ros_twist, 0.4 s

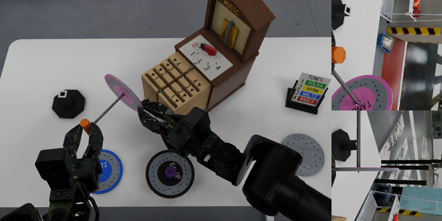R 471 59 187, 62 74 -25, 77 -64 2, 4. L 412 187 208, 93 6 -37, 9 -99 6, 20. Camera 139 -4 858, 44 1 -90, 0 -100 -1

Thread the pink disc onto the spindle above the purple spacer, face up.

right_twist: {linear: {x: 0.051, y: -0.088, z: 0.064}, angular: {x: 0.37, y: 0.22, z: -0.11}}
right_gripper: {position: 0.000}
left_twist: {linear: {x: 0.000, y: 0.000, z: 0.000}, angular: {x: 0.00, y: 0.00, z: 0.00}}
left_gripper: {position: 0.000}
